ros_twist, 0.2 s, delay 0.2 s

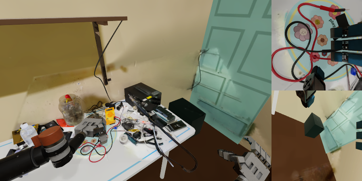R 565 -517 -8, 70 10 -70, -11 99 3, 141, tips -102 -34 150, -164 -201 127, -135 -219 125, -105 -237 123. L 626 203 23, -13 -4 -99, 91 39 -14, 33, tips -100 66 135, -96 111 133, -70 126 131, -41 136 124. Base. Camera 124 -1 655, 86 1 -51, 0 -100 -1

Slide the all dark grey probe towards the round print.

right_twist: {linear: {x: 0.000, y: 0.000, z: 0.000}, angular: {x: 0.00, y: 0.00, z: 0.00}}
right_gripper: {position: 0.142}
right_thumb: {thumb_x: 0.000, thumb_y: 0.000, thumb_z: 0.000}
right_index: {index_x: 0.000, index_y: 0.000, index_z: 0.000}
right_middle: {middle_x: 0.000, middle_y: 0.000, middle_z: 0.000}
right_ring: {ring_x: 0.000, ring_y: 0.000, ring_z: 0.000}
left_twist: {linear: {x: -0.028, y: -0.004, z: 0.006}, angular: {x: 0.00, y: 0.00, z: 0.00}}
left_gripper: {position: 0.036}
left_thumb: {thumb_x: 0.000, thumb_y: 0.000, thumb_z: 0.000}
left_index: {index_x: 0.000, index_y: 0.000, index_z: 0.000}
left_middle: {middle_x: 0.000, middle_y: 0.000, middle_z: 0.000}
left_ring: {ring_x: 0.000, ring_y: 0.000, ring_z: 0.000}
cmd_vel: {linear: {x: 0.000, y: 0.000}, angular: {z: 0.00}}
